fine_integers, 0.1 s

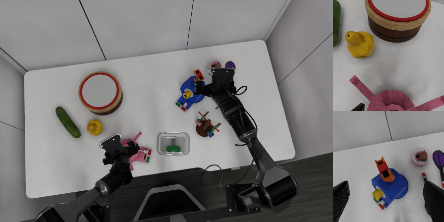R 425 -202 293, 71 9 -70, -6 -98 -19, 89. L 254 161 134, 54 9 -84, 28 -96 7, 67. Camera 65 2 1257, 27 -3 -96, -13 -99 0
42461,-20229,29294,-27554,1906,-11449,8911,25361,16064,13410,-29645,-4542,-8946,6688

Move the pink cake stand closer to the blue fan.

42453,-20225,29293,-27554,1906,-11436,8979,22062,14505,11467,-29658,-3457,-8053,6707
